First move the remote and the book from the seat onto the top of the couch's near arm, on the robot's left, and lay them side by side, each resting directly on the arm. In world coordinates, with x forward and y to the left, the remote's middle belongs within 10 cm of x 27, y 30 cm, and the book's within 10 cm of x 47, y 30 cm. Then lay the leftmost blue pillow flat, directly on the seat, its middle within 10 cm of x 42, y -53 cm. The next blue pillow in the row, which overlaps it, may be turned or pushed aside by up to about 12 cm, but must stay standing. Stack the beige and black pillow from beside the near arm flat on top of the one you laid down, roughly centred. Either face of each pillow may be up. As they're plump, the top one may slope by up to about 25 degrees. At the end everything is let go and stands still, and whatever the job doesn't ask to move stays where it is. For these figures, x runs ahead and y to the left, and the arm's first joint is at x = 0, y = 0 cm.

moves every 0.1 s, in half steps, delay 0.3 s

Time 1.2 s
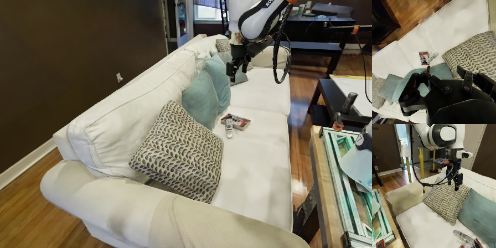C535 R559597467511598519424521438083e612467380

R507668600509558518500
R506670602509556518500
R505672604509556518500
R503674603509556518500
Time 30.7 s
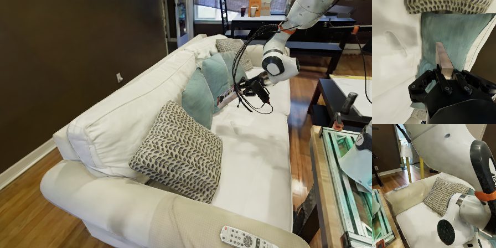C535 R568634504429560537436423502030e623497422

R443402296490444515490
R437416299489448512490
R431428301488450510490
R426438303489452508490
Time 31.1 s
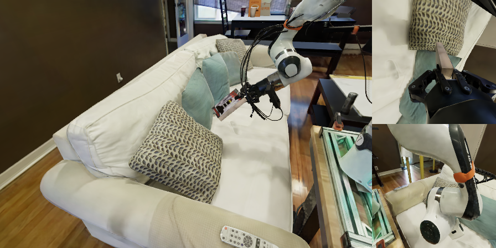C535 R560625474417554510445418484030e624485414

R422444305489452508490
R421450307491450509490
R425456309491450509490
R430464311493450510490
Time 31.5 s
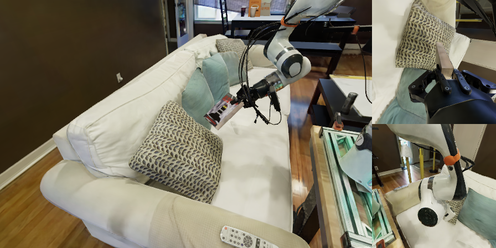C535 R547619448414550488454415475030e622480408

R434472313494448508490
R437482315493450510490e456494473
R441490317491452509490e449504481
R444504321488456510490
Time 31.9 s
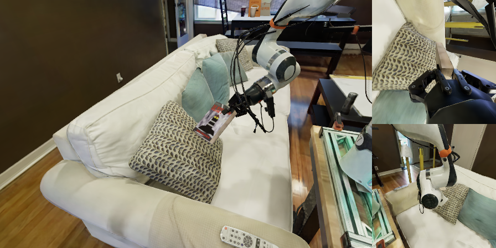C535 R534616422417545466465412469030e616478404

R447514322484460510490
R452526330481464511490
R451534336480466512490
R448544343479466514490
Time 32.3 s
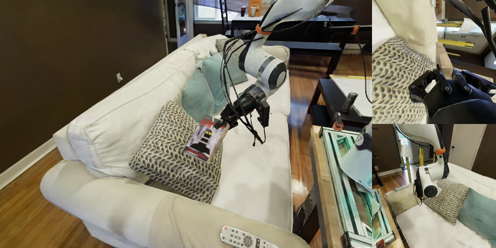C535 R524616395425541447475409466030e608481403

R444550346478468513490
R444554346478468513490
R444556346478466513490
R453560368478470511490
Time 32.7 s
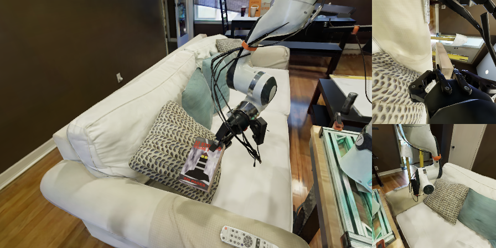C535 R517623371434533433483406470030e598489405

R461564392481474511490
R472562432484484510490
R482558461486490509490
R489554483486494509490
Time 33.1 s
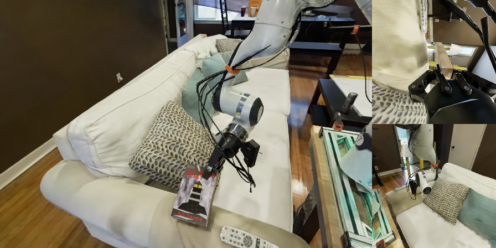C535 R510633350443525422490403476030e587504409

R495552493489494508490
R498532495490494506490e486552506
R499512493493494505490
R498494490493494505490
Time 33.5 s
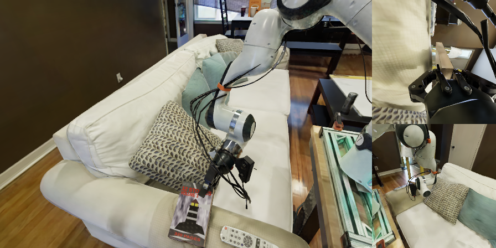C535 R508644346444521420492402480030e582517411

R500488491496492503490
R502488492496492503490
R503488490496492503490
R505486491496494503490
